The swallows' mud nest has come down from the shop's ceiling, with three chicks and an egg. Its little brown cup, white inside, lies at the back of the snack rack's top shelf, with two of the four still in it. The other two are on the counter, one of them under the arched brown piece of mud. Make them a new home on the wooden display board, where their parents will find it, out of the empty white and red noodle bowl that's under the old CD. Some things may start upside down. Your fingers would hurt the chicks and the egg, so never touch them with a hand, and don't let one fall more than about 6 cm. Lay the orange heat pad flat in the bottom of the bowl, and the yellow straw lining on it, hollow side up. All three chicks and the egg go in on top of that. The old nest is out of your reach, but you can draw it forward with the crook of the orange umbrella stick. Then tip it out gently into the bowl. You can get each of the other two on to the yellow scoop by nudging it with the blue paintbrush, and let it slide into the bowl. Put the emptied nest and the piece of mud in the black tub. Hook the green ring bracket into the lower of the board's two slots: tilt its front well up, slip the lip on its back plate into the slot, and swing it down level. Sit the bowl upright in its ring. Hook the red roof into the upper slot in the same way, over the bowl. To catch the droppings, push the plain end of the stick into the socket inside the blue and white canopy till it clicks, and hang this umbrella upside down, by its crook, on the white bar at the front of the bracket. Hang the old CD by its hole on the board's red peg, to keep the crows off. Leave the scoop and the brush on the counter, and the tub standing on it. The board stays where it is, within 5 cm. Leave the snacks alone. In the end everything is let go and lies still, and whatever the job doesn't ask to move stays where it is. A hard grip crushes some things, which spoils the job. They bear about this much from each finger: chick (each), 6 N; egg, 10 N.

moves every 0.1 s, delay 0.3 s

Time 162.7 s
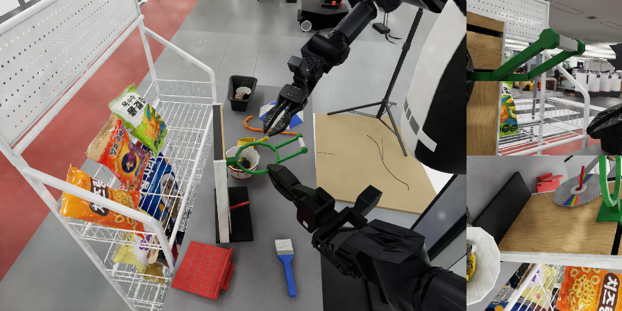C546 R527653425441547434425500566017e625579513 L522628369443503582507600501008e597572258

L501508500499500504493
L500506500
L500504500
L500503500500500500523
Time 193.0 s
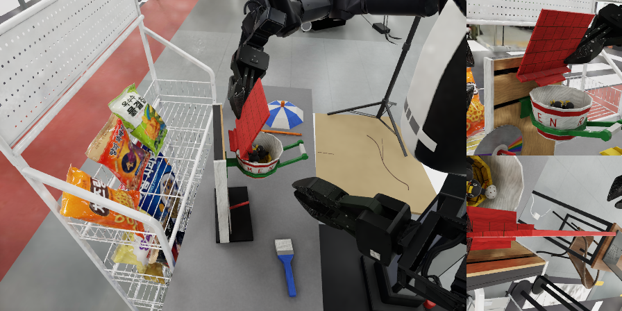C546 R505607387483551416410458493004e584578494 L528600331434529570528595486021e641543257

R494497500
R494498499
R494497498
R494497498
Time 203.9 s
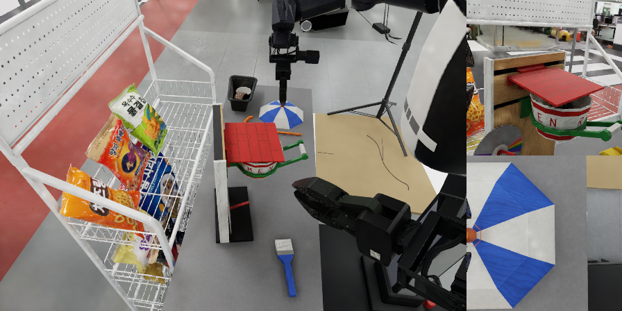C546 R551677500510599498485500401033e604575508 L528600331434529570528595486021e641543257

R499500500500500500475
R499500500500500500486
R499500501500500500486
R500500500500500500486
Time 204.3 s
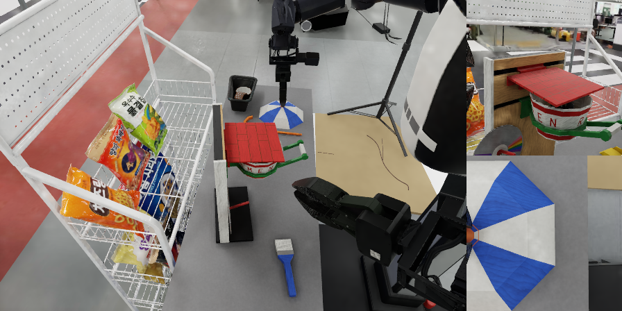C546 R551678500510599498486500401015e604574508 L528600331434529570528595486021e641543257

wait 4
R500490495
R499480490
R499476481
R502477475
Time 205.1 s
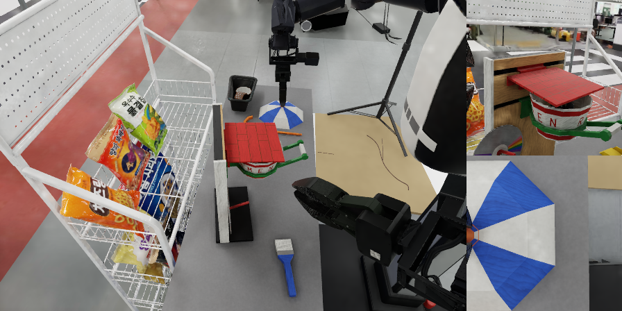C546 R551677499511599499485500401015e604574509 L528600331434529570528595486022e641543257

R504480473
R505483471
R506485468
R506486466
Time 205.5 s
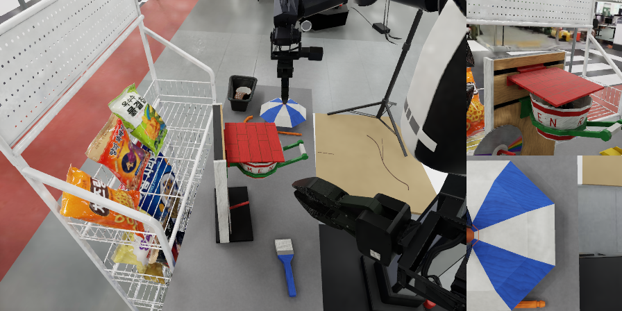C546 R551668490511599498485500401015e606571510 L528600331434529570528595486022e641543257

R506487466 L501508505501499498513
R506487465 L503515510502498495513
R506487465 L506519515504498494510
R504489465 L506521516504498493500
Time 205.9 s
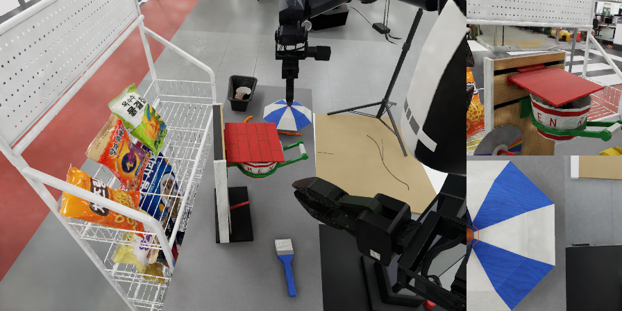C546 R554662477510599499485500401015e608570511 L528601331434530569528595486024e640543257

R502491464 L507522517504498493500
R502492463 L507522517504498493500
R500494463 L507522517504497493500
R499496462 L507522517504497493500
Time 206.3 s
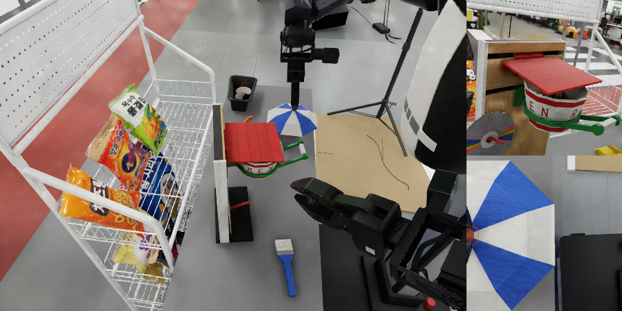C546 R555658463511599499485500401015e607570510 L529609336434532568537593492034e637544256

R498498462 L508521518504498493500
R497501463e483514488 L507521517504498493500
R495503463e481516486 L507521517504498493500
R494504462 L507522517504498493500
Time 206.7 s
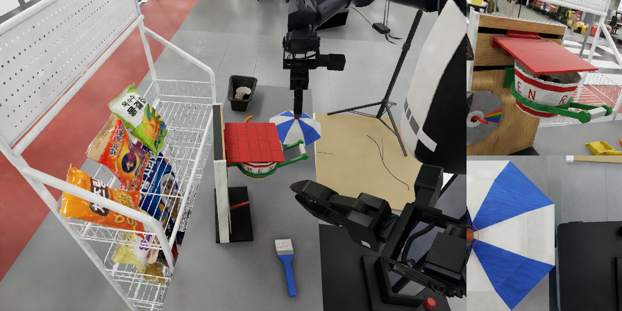C546 R555656449510599499485500401015e601573507 L531617342434534566545589499034e632547255

R492505464 L507522517504498493500
R491507465 L507522517504498493500
R491509467 L508521517504498493500
R491515469 L508521517504498493500
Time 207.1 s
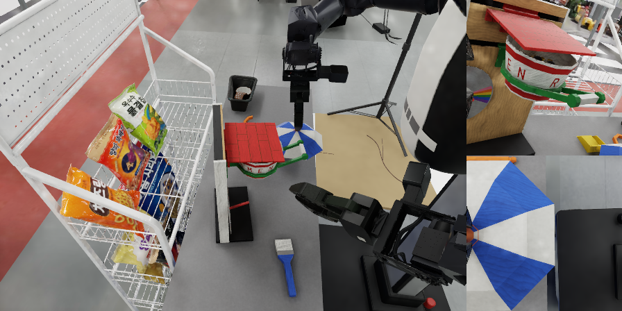C546 R553657434510599498486500401015e593578501 L533625348434537566553585505034e626552253

R490519471 L507521517504497493500
R491521473 L507521517504497493500
R491524481 L508522518504498493500
R493526489 L508521516503498493500
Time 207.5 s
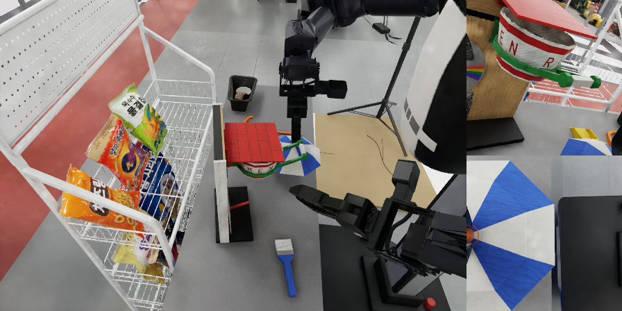C546 R549663421510599499486500401015e585583492 L535634353434539565559580512034e619557253

R495524495 L506519513503498494500
R496517496 L505513511503499496500
R498511498 L504513508502499496500
R499508499 L503512507501499496500
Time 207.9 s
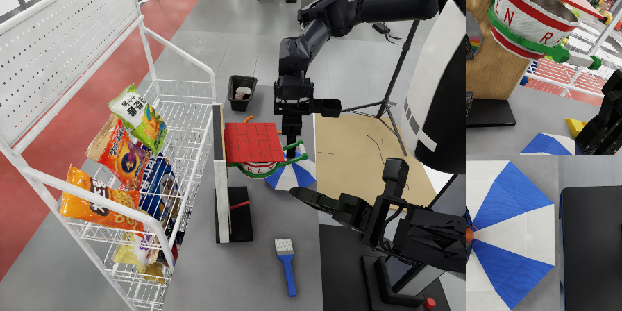C546 R546672415510599498486500401015e581587486 L537641359436541564565573518034e612563254

R500507499 L503510507501499497500
R500506499 L503508506
R500505499 L503508505501499498500
R500505499 L503508505501499497500
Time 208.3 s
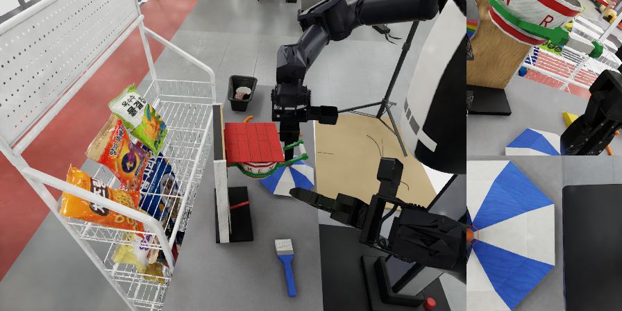C546 R545676414510599499485500401015e581589484 L538645362436543564568570521034e608566255

R500505499 L503508505
R500505500 L502507504501500498500
R500503500500500500518 L502505502
R500501499500500500518 L501502501
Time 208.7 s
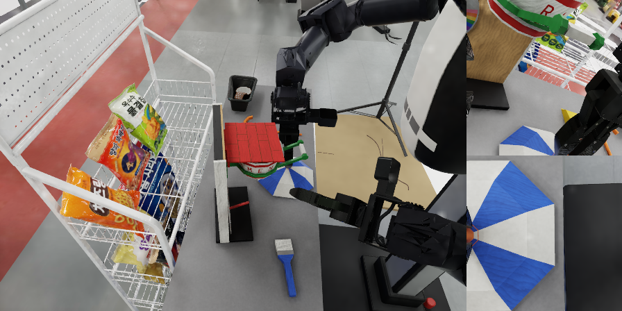C546 R545677414510599499485500401015e580590483 L539647364437543564570568523034e605568255

R500500499500500500516 L501502501
R500501499500500500508 L501501501
hold
hold
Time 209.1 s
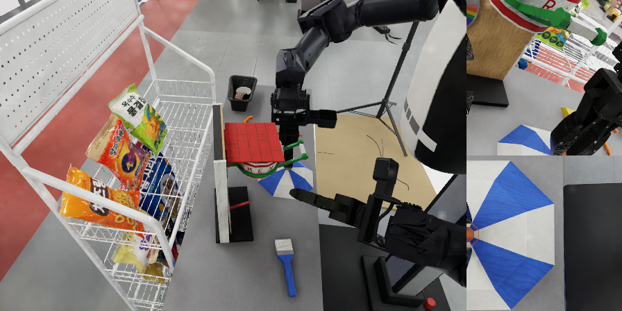C546 R545678414510599499485500401030e580590483 L539648364437544564570567523034e605569256

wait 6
R499488501
R497477501
R493475514 L502505509502498496500
R491480527 L504509517504496493500
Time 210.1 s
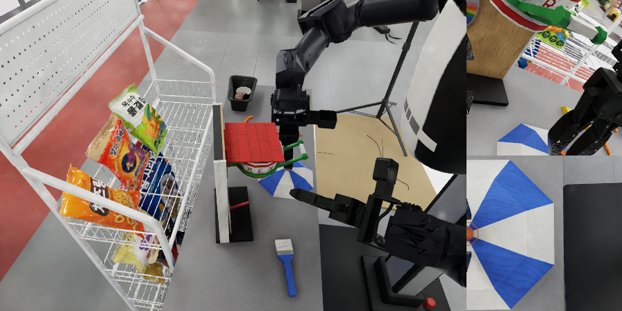C546 R546677414511599499486501401032e581589484 L539649364437544564571567523034e604569256

R492485532500501499500 L506507521505497493500
R492489531 L506508521505497492500
R492493535 L505510523505496490500
R492495537500501499500 L505511526506495490500
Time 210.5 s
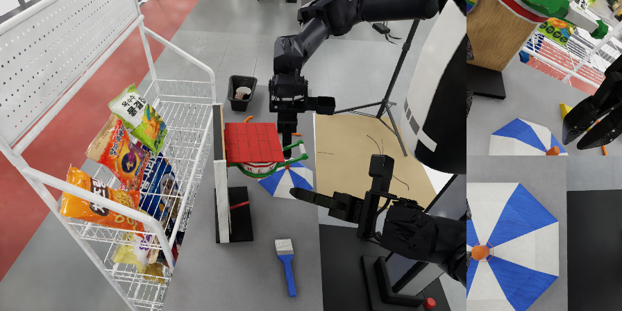C546 R543669422512599498485500401032e582585488 L541652369438546564575560529034e599573258

R494496521 L502505516504497495500
R494498522499500500492 L503506515503498494500
R494500529499499499492 L503509519504496491500
R491501540500501499494 L505510526506495490500
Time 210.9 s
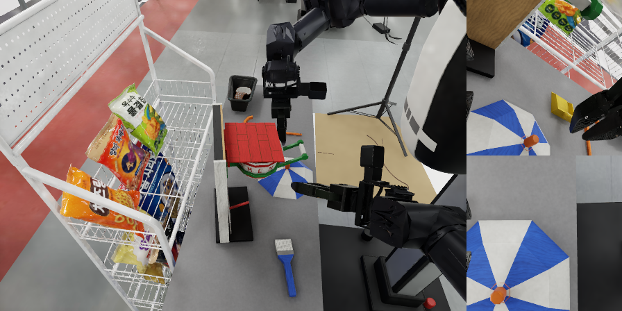C546 R541668435513599499484501401032e585581493 L543655378441549564580548537034e592580262

R494500523 L502506516504497495500
R494502523 L502507515504497495500
R493505528500500499500 L503510519505495492500
R491507538 L506511526506495489500
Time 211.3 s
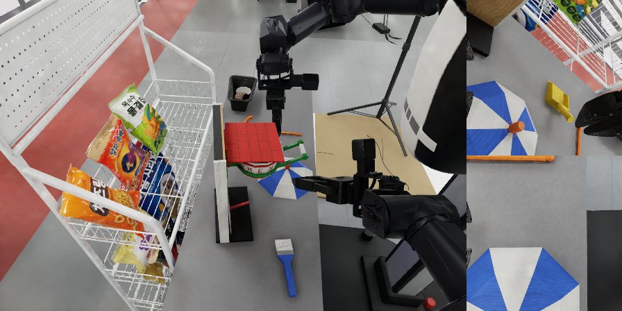C546 R538668446514599498485500401025e586580495 L545659386444552564583535544034e587586267

R492509537 L505510525506496490500
R494509532500501499500 L503509522505496491500e499521514
R495508527 L502509518504496493500e502519512
R495506520 L502506515504496494500
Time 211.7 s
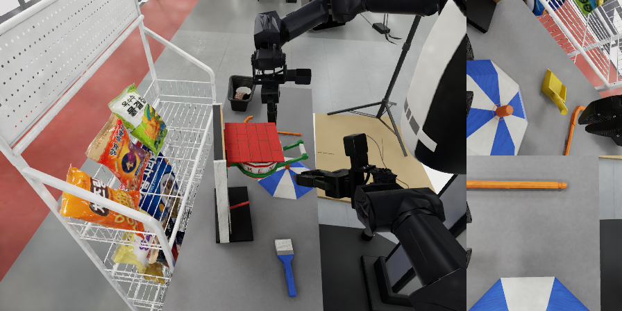C546 R535671457515599498485500401025e586579495 L548663395447555565583520551034e584592272

R497503513 L501505509502498496500
R497502510500500499500 L500504509502498497500
R497502509e495504494 L500504509503498496500
R497502509 L501503509502498496500
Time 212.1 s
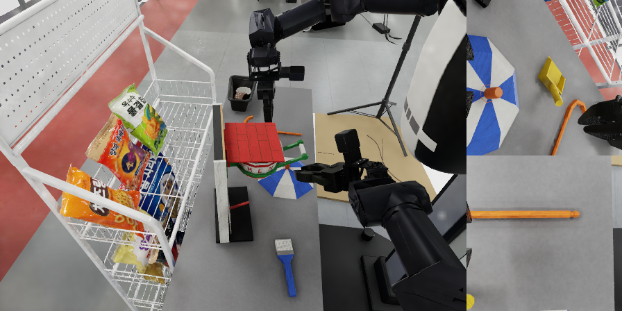C546 R534674466516599498484500401025e585579494 L549667401449556565582510556034e584598277

R498502508 L499503507501498497500
R498501506 L499502507502498498500
R498501506 L499503506502498498500
R498501506 L500503505501498498500
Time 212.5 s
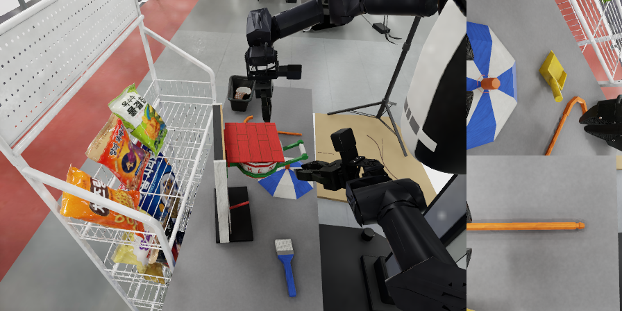C546 R533675470516599498485500401025e584580493 L550668404451557565581504558034e583601279

R498500505 L499501505501499498500
R498499502 L498500502
R498499499 L497500500
R499499499 L497499500
